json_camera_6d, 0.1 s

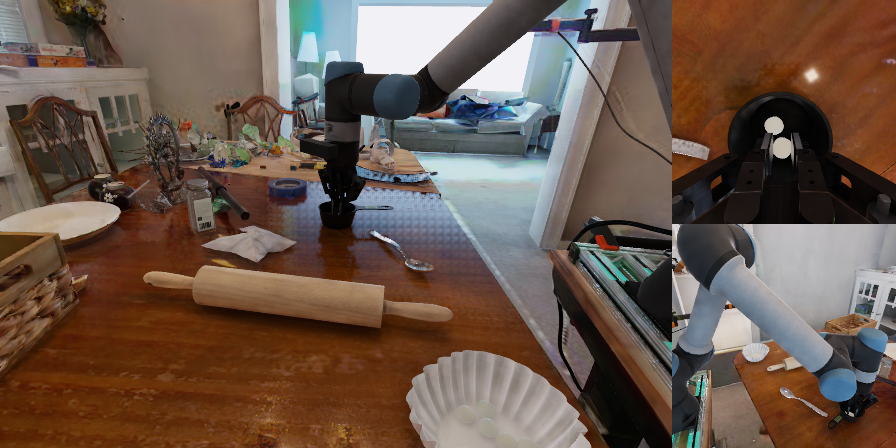R 9 -37 811, -3 91 40, -67 -32 67, 17. Camera 329, 3 -92 -40
{"arm": {"position": [0.009, -0.037, 0.811], "rotation": [-0.741, 0.255, -0.622, -0.672, -0.316, 0.670], "gripper": 0.017}}

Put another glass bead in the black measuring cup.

{"arm": {"position": [0.009, -0.036, 0.811], "rotation": [-0.741, 0.255, -0.622, -0.671, -0.315, 0.671], "gripper": 0.003}}
